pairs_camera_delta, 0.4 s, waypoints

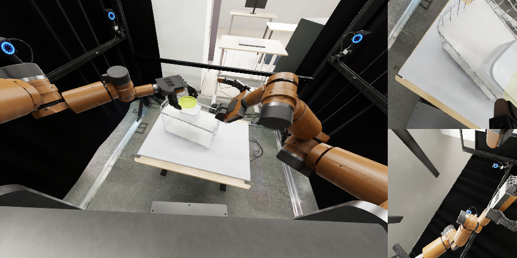R 103 -184 648, -77 -64 2, 49 -62 -62, 150, tips -95 -45 167, -184 -205 112, -161 -230 106, -37 -90 43, -19 -109 36. L -64 -151 797, 16 75 64, 43 -64 64, 81, tips -90 65 156, -136 161 141, -99 169 151, -37 90 43, -18 109 35. Base. Head 0 50. Camera 835, 3 -64 -77

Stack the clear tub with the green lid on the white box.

R: position x=+0 y=+0 z=+0 thumb thumb_x=+0 thumb_y=+0 thumb_z=+0 index index_x=+0 index_y=+0 index_z=+0 middle middle_x=+0 middle_y=+0 middle_z=-1 ring ring_x=+0 ring_y=+0 ring_z=+0 little little_x=+0 little_y=+0 little_z=+0 | L: position x=+6 y=-12 z=+16 rotation rx=+0.1 ry=+0.0 rz=+0.1 grip=-1 thumb thumb_x=+0 thumb_y=+0 thumb_z=+0 index index_x=+1 index_y=-1 index_z=+0 middle middle_x=-1 middle_y=+1 middle_z=+0 ring ring_x=+0 ring_y=+0 ring_z=+0 little little_x=+0 little_y=+0 little_z=-1 | base forward=+0 left=+0 turn_left=+0.0
